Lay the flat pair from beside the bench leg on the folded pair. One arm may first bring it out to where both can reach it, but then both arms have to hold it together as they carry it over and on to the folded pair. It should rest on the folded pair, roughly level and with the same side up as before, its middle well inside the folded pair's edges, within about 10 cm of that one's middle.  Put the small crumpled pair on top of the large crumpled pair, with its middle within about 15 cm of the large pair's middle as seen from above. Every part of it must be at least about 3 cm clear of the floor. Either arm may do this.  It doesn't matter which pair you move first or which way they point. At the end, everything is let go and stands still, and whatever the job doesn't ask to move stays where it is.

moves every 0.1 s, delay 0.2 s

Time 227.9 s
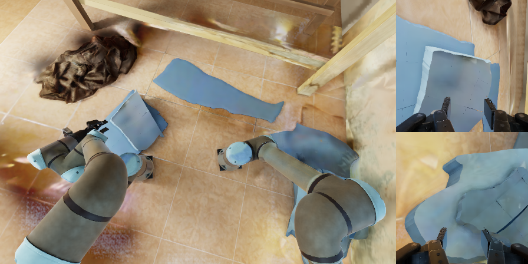C571 R661697149522585548535447577050 L380709323541558571527418551050

R485436486
R484442492
R485449497
R487459501
R490470503
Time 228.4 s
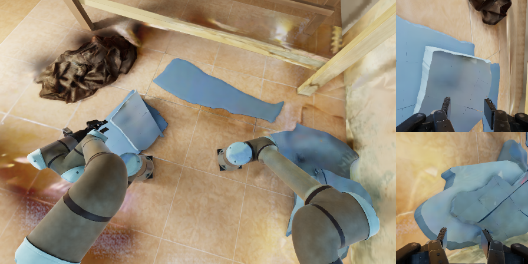C571 R655670142522585548535447577050 L380709323541558571527418551050

R493482503
R497492501
R499498500
hold
hold
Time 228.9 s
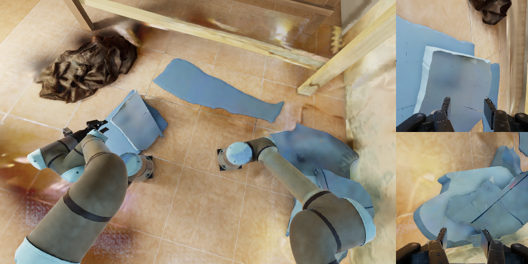C571 R651657143522585548535447577050 L380709323541558571527418551050

hold
hold
hold
hold
hold
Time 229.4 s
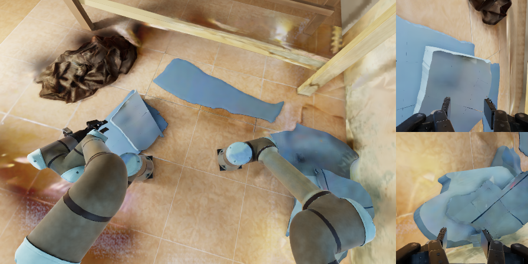C571 R651657143522585548535448577050 L380709323541558571527418551050

hold
hold
hold
hold
hold
